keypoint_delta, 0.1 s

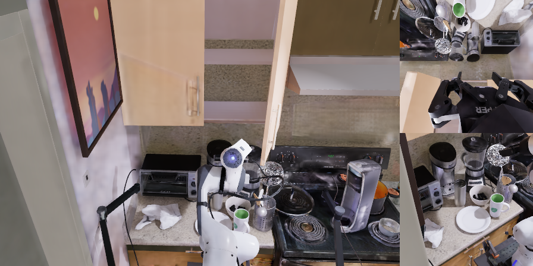R 142 813 1189, 8 57 82, -100 1 9, 82. Camera 1397, 0 49 87, 100 0 0

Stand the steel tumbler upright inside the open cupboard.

R477535523515495493526493512
